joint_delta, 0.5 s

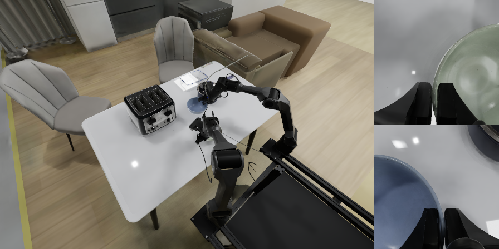R joints 25 123 -115 -7 60 46, 488 -94 126, 39 6 -92, -25 -95 -17, 3. L joints -34 106 -73 2 47 -46, 320 69 79, 25 -16 -96, 7 -98 18, 4. Camera -25 486 893, 47 -39 -79, -64 -77 0

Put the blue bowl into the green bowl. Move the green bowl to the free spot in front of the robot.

R497492501503499500497 L468534542500426498496
